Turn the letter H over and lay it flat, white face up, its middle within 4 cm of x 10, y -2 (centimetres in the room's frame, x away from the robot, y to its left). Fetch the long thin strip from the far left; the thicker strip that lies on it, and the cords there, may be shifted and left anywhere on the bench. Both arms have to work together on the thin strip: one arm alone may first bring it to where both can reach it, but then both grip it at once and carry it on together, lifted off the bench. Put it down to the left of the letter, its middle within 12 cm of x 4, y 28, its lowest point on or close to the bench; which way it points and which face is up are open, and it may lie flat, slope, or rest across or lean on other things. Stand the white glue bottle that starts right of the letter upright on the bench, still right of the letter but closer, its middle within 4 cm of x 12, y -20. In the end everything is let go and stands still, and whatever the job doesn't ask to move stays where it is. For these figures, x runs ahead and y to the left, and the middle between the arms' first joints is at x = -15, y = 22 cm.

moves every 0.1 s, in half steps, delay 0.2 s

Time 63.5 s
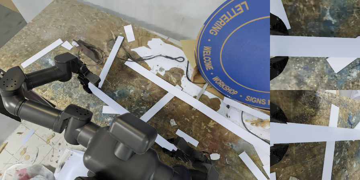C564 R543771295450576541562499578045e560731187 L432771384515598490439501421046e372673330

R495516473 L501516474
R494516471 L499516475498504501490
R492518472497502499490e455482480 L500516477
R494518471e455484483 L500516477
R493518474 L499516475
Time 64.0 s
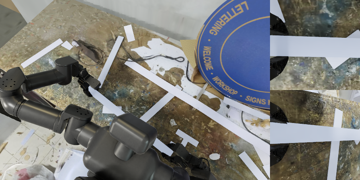C564 R542775289450576542563499578045e550725180 L432774380514598490438501422046e372672329

R494520475 L499516475
R497520483 L500516484
R498520489 L501518490
R500514496498500501527 L501512495498502501527
R498506497498500501527 L500506496498502501527
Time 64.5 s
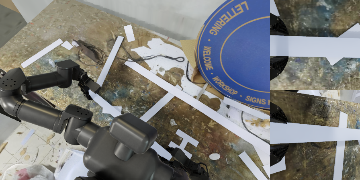C564 R541779284451576542564499577045e543722177 L432778376514599490437501422046e371671329

R499502498500500500525 L498502497498502501525
R499502498500500500511 L498500497500502500511
L499500498
hold
L496502498
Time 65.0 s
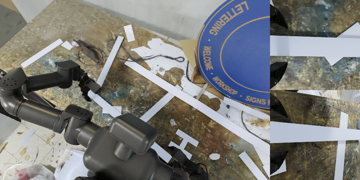C564 R540780284450576542564500577070e542721177 L433779376514598490437501423071e372672329

L496502498
R506492494 L495490499
R511482491 L493478500
R514474489 L495470503
R514474489e482504501 L497470502
R514476489e482506501 L495470503
R515474493 L495470503
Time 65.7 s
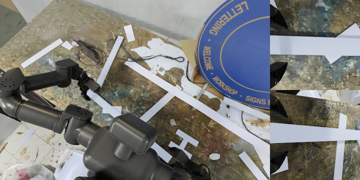C564 R542776282450576541564500577070e541721177 L432775376514598489437501423071e371670327

R515474493 L495470503
R516474492 L494472501
R515474491 L496472500
R516474492 L497470502
R511484496e510492497 L497480502
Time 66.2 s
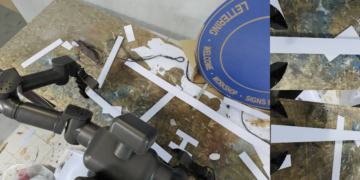C564 R545770279450576541564501577070e538720176 L431768376514598489437501423071e371667325

R507494500e511490496 L497492502
hold
hold
hold
hold
